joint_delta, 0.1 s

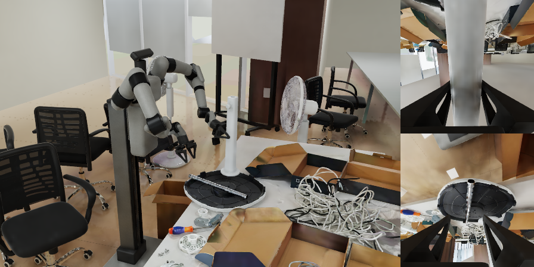R joints -48 23 -109 -122 -85 38 -91, 238 39 156, 40 -12 -91, 28 96 0, 66. L joints -59 62 -96 -114 -120 26 -28, 454 91 300, 87 -41 -27, 42 91 0, 52. Camera 914 -1655 968, -32 88 -34, 94 34 0

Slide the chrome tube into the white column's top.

R513493503525504499516489 L500500500500500500500459
